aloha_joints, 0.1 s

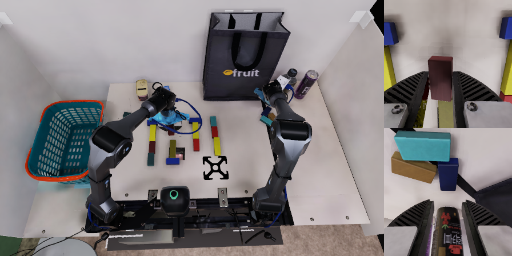R joints -7 112 -80 -27 39 51, 463 -411 53, 38 -34 -86, 65 76 -1, 42. L joints -34 115 -90 1 65 -34, 344 61 45, 7 -4 -100, -1 -100 4, 26. Camera -158 -3 931, 49 -3 -87, -3 -100 2
[-0.599, 2.009, -1.568, 0.012, 1.143, -0.585, 0.28, -0.128, 1.962, -1.394, -0.471, 0.685, 0.892, 0.44]

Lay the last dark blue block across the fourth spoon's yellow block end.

[-0.605, 2.014, -1.578, 0.003, 1.157, -0.583, 0.00, -0.131, 1.957, -1.397, -0.473, 0.681, 0.897, 0.45]
